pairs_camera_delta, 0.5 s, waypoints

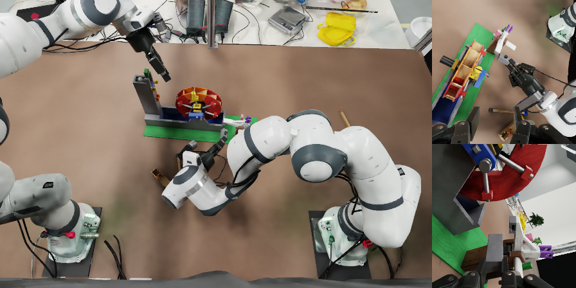R 26 -13 1095, 53 -61 59, 45 -39 -80, 22. L -173 -239 908, 45 65 61, 26 56 -79, 48. Camera 1092, 2 -44 -90

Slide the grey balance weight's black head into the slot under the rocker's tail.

R: position x=-6 y=-19 z=+1 rotation rx=+1.8 ry=+0.1 rz=-1.0 grip=-22 | L: position x=+0 y=+0 z=+0 grip=-1
